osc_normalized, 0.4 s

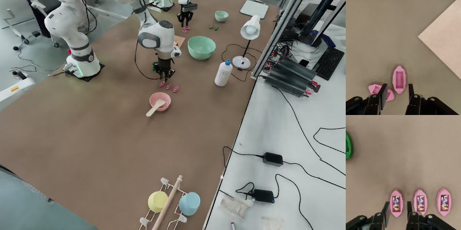R 473 -382 49, 1 -1 -100, 100 2 1, 31. L 326 246 51, 11 -9 -99, -60 -80 1, 37. Camera 861 -1142 883, -21 53 -82, 89 45 6

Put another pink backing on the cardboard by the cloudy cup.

[0.082, 0.334, 0.112, 0.003, 0.000, 0.046, 0.29, 0.000, 0.000, 0.000, 0.000, 0.000, 0.000, 0.17]
